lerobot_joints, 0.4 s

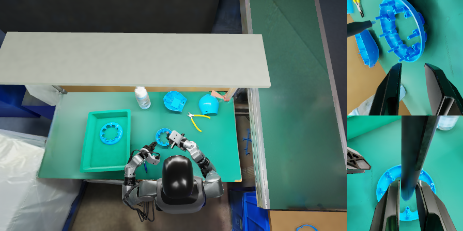R joints -38 -6 24 -37 -1 77 32, 272 52 111, 47 72 -51, 83 -55 -1, 14. L joints 2 37 14 -31 51 -38 -54, 240 139 65, 61 -43 -66, -39 56 -73, 25. Camera 30 23 1143, 34 0 -94, -3 -100 -1
{"right_j1.pos": -37.7, "right_j2.pos": -5.8, "right_j3.pos": 23.8, "right_j4.pos": -36.5, "right_j5.pos": -0.6, "right_j6.pos": 77.1, "right_j7.pos": 32.0, "right_grip.pos": 17, "left_j1.pos": 2.1, "left_j2.pos": 36.7, "left_j3.pos": 14.1, "left_j4.pos": -30.8, "left_j5.pos": 51.4, "left_j6.pos": -38.0, "left_j7.pos": -54.2, "left_grip.pos": 31}

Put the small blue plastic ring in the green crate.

{"right_j1.pos": -37.9, "right_j2.pos": -5.7, "right_j3.pos": 23.9, "right_j4.pos": -36.5, "right_j5.pos": -0.7, "right_j6.pos": 77.3, "right_j7.pos": 32.0, "right_grip.pos": 0, "left_j1.pos": 2.1, "left_j2.pos": 36.3, "left_j3.pos": 13.4, "left_j4.pos": -31.1, "left_j5.pos": 51.6, "left_j6.pos": -37.9, "left_j7.pos": -54.2, "left_grip.pos": 30}
